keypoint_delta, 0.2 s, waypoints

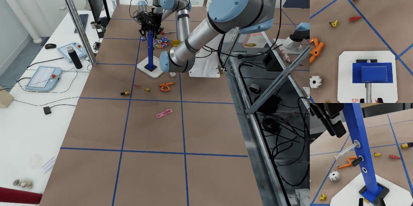R -59 804 1235, 17 52 -84, -97 22 -7, 26. L -1 714 1120, -11 98 -15, -76 1 65, 22. Camera 1006, 0 82 57, 100 0 0

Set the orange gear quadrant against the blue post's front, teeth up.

R500500500495500500504498500 L507498493489501512511501494
